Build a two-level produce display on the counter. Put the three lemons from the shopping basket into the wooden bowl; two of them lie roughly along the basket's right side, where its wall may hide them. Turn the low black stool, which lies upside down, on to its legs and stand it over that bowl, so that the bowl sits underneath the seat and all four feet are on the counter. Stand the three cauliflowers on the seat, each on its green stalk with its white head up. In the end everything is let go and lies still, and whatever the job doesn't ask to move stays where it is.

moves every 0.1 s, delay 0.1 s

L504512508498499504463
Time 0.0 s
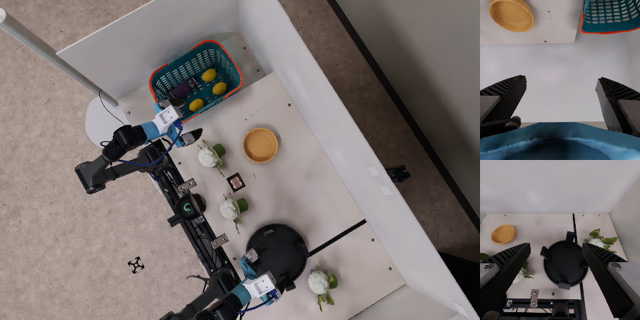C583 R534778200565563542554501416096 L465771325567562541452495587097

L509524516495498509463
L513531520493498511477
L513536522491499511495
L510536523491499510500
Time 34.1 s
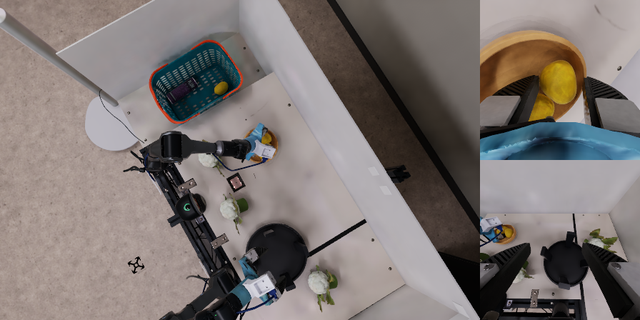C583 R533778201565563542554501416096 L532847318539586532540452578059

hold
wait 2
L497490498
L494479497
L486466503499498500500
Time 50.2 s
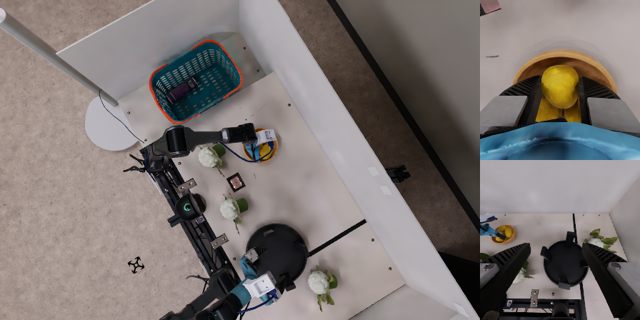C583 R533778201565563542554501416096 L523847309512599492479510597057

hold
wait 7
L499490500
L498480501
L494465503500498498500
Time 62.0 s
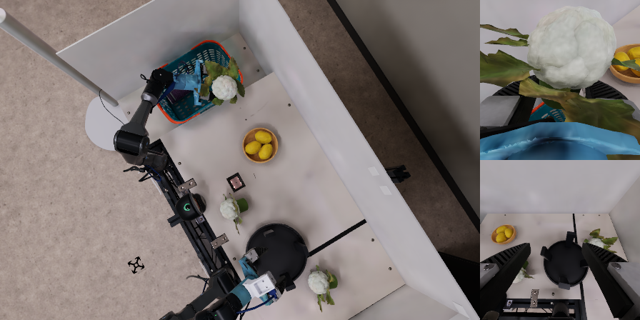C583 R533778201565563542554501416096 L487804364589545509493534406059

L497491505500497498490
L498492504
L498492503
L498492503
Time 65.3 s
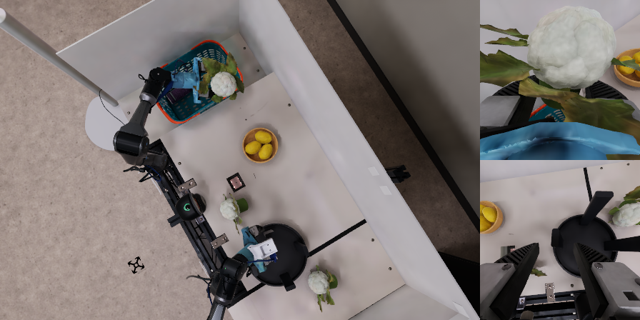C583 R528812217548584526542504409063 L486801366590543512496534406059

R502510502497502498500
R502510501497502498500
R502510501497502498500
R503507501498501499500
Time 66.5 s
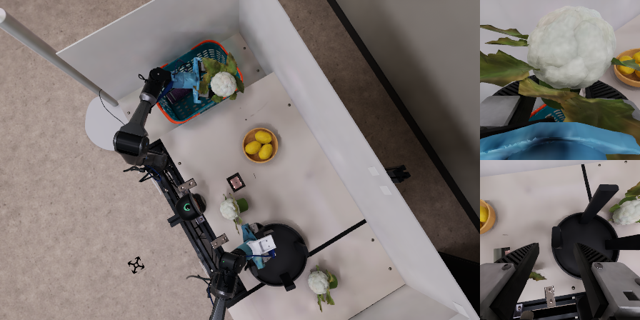C583 R529816218550584522540501408063 L486801366590543512496534406059

hold
hold
R505512503497502499500
R508521506495502498500
R508522507496503498500
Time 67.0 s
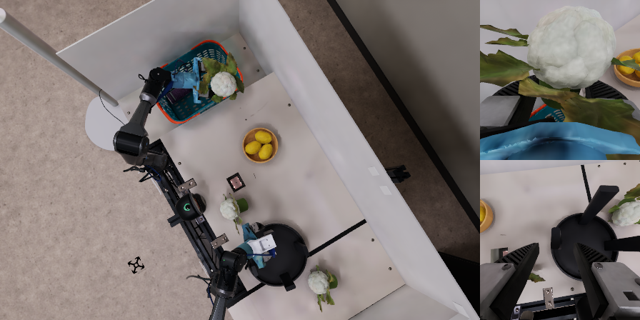C583 R530819218551584519540496408063 L486801366590543512496534406059

R509519506498502499500
R508515505
R508513504500501499500
R507511503
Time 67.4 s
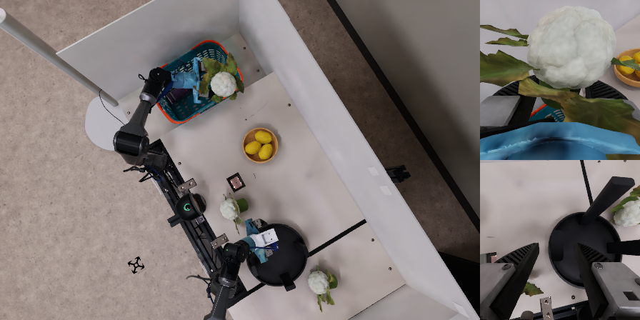C583 R533826220552584515539493408063 L486801366590543512496534406059

R505508502
R505507501
R504506501
R504507501
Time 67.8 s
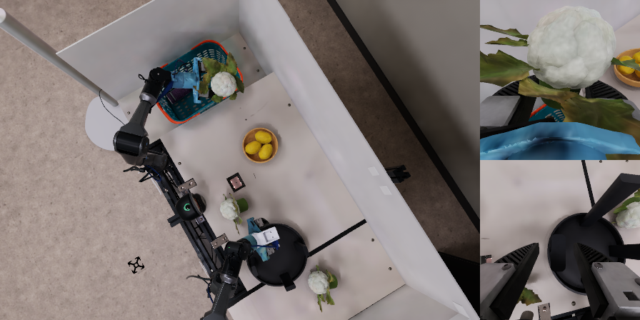C583 R535828220553584515539492408063 L486801366590543512496534406059

R504507501
R504506500
R502504500500502501460
R501502500500502501460
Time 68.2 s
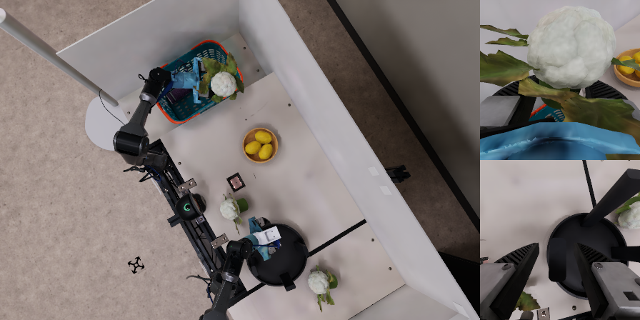C583 R536831221553584515539492408049 L486801366590543512496534406059

R500500500501502500460
R500499500501502500471
R500499501501501500484
R499499500500500500485
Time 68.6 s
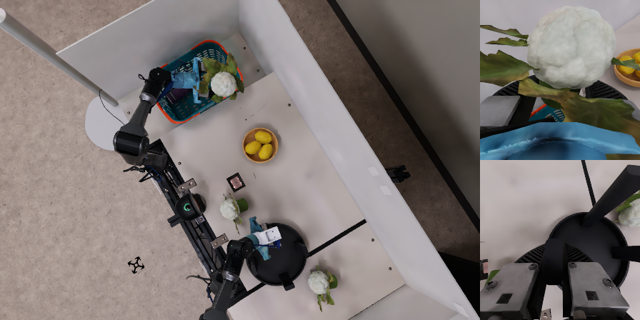C583 R536831221553584514537493407016 L486801366590543512496534406059

R499499500500500500485
R499499500500500500485
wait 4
R501486500
R502474501501500499490
R503458503507501500490
R506446503513502499490
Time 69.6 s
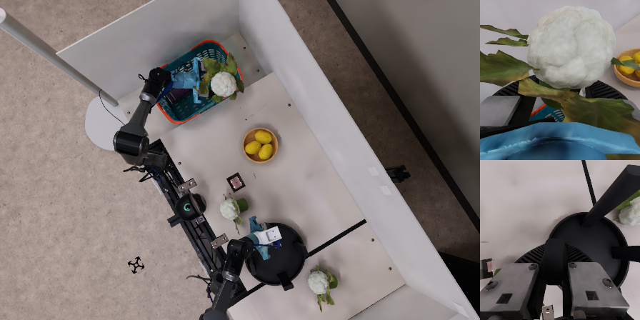C583 R535827222551585515535496406016 L486801366590543512496534406058

R508443503519502498490
R508445502522503497490
R508449502523503496490
R508449505525503495490
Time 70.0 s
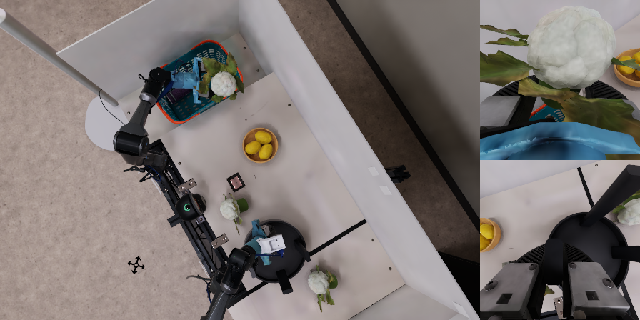C583 R536813221551582528528515405016 L486801366590543512496534406058

R509446508527503493490
R509443510528503492490
R509441511529502491490
R508440511530502490490
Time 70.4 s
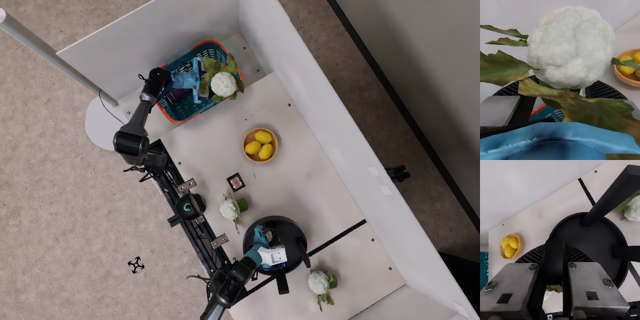C583 R538802222554573542522537410016 L486801366590543512496534406058

R508440511530502490490
R508439512531503489490
R508442512531504490490
R508443512532504490490
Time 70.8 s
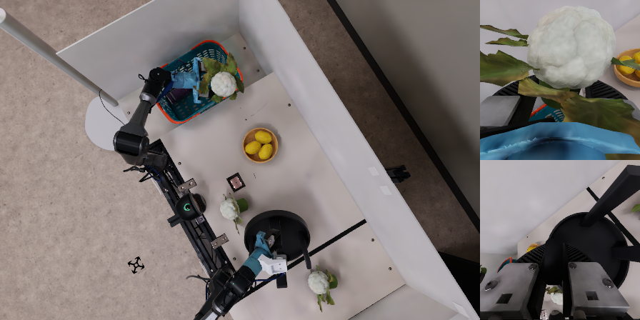C583 R539792224558559556518558420016 L486801366590543512496534406058

R509445512532505492490
R510446511533505493490
R512448510534506494490
R513448508534507494490
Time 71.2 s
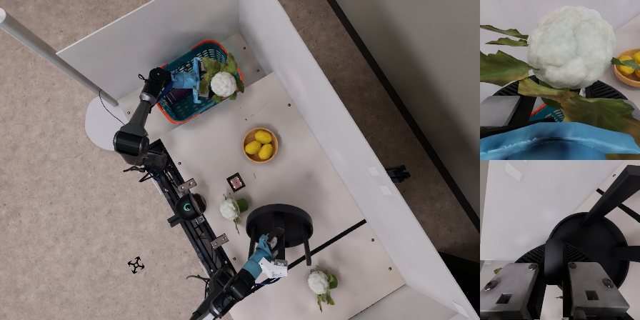C583 R542786227561545565512576436016 L486801366590543512496534406058

R515450506534508494490
R517451503534510495490
R519452499534511496490
R520454497535512497490
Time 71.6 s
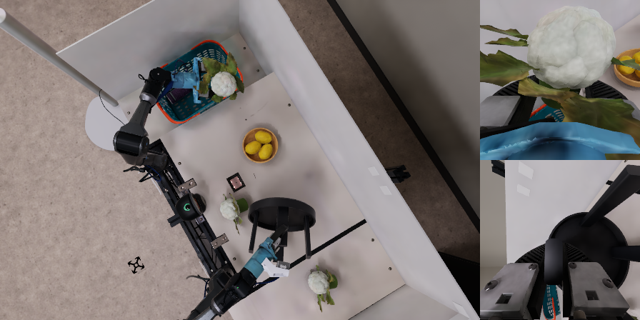C583 R545784230565532569504589455016 L486801366590543512496534406058

R522458494534513498490
R523462492534514499490
R523467490533514501490
R522470489533515503490
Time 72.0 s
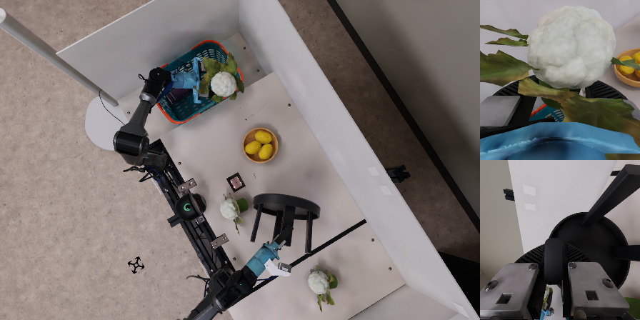C583 R550784230570521568494597477016 L486801366590543512496534406058

R520474489532515504490
R519476488532515505490
R518480486530515506490
R517483483529516508490
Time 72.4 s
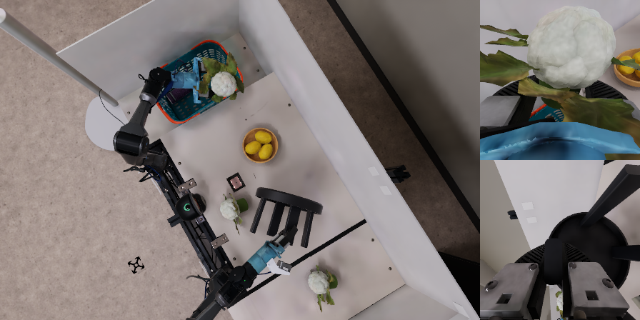C583 R554787230575516564480598500016 L486801366590543512496534406058

R516486482529516509490
R515489481529517510490
R515493479528518511490
R514496478528518511490
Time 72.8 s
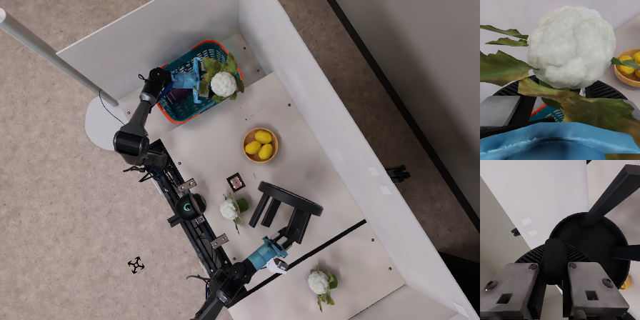C583 R556793228580517558466592520016 L486801366590543512496534406058

R514502476527519512490
R514506475527519512490
R513511476524518509490
R512512478521517505490
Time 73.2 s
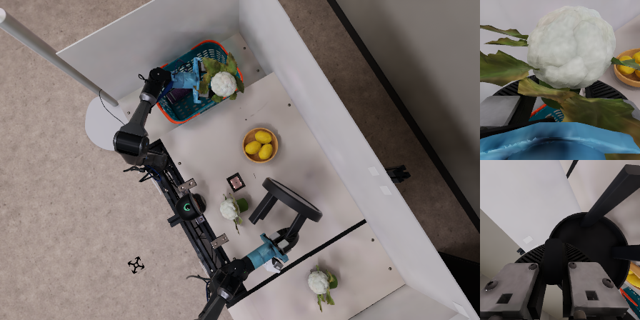C583 R558803223585522548456580540016 L486801366590543512496534406058

R511503483518514501490
R510496488515510498490
R509493492512507496490
R507494494509505496490
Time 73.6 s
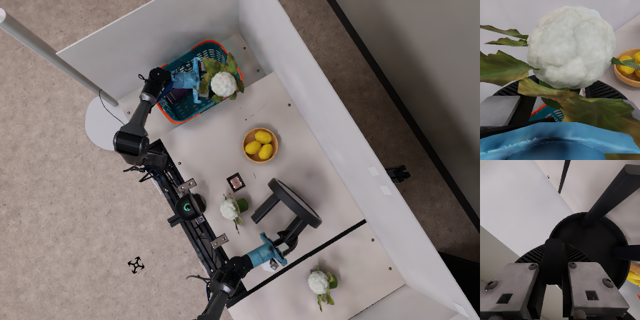C583 R559810219588523542456574551016 L486801366590543512496534406058

R506496495508504496490
R504498496506504496490
R503499497505503497490
R503499496504503497490
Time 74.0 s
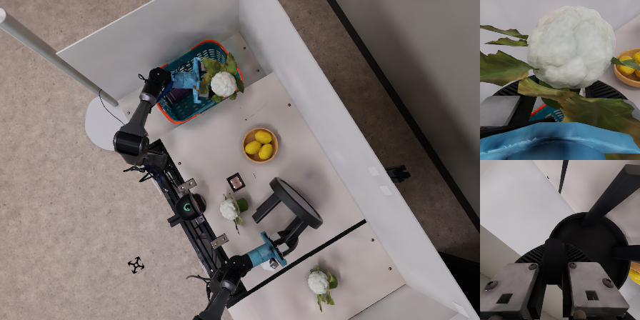C583 R560812219589520541458572555016 L486801366590543512496534406058

R503501497503502498490
R502502497
R501504498502501499490
R501504498
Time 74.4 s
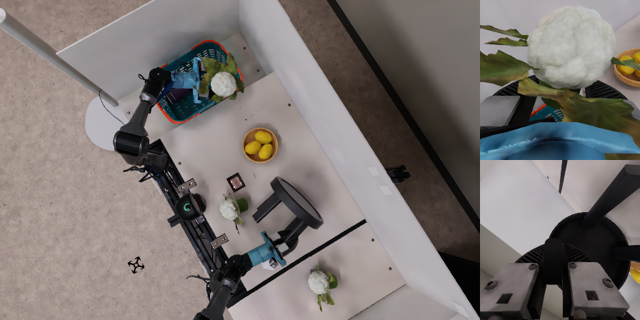C583 R560812219589518541459571557016 L486801366590543512496534406058

R501503498
R500502498
R500502498
R500502498
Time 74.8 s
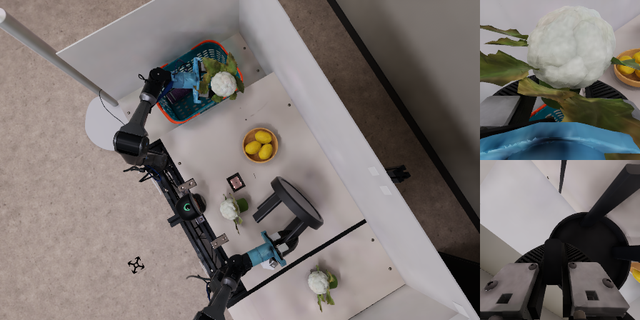C583 R560813219589518541460571558016 L486801366590543512496534406058

R500502498
R500502498
hold
hold
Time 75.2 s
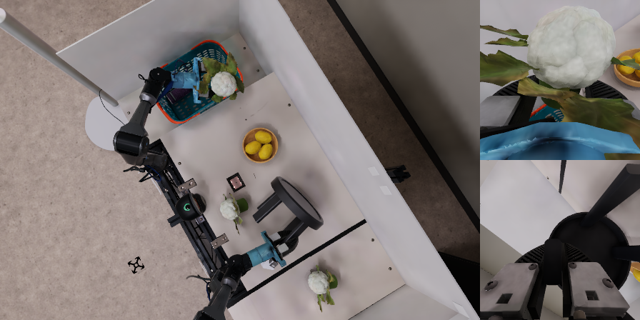C583 R560813218590517541460571558016 L486801366590543512496534406058

hold
R500501499499500500540
R500501499499500500540
R500500500499500500538
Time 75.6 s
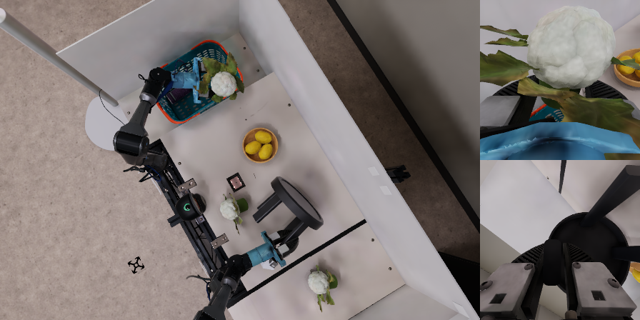C583 R560814218589518541460571557044 L486801366590543512496534406058

R500498500500500500518
R501498500501500500505
hold
hold
